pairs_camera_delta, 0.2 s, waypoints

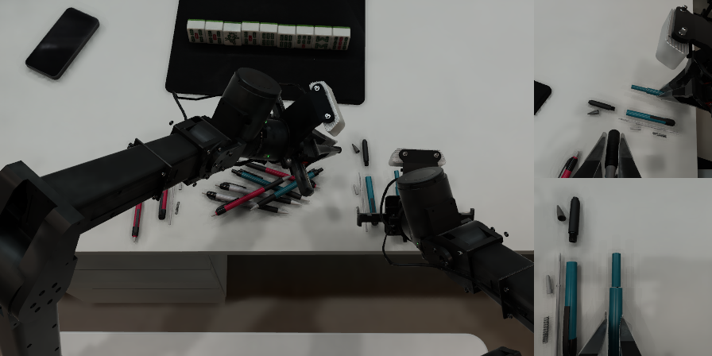R 219 45 867, -2 -20 98, 100 -1 2, 11. L 93 -46 811, 81 5 59, 26 86 -44, 10. Camera 850, 0 -37 -93

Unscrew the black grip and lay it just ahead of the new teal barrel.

R: position x=+3 y=-1 z=+12 rotation rx=+2.0 ry=+0.6 rz=+0.8 grip=-11 | L: position x=+9 y=-2 z=+9 rotation rx=+0.6 ry=-1.0 rz=-2.9 grip=-10
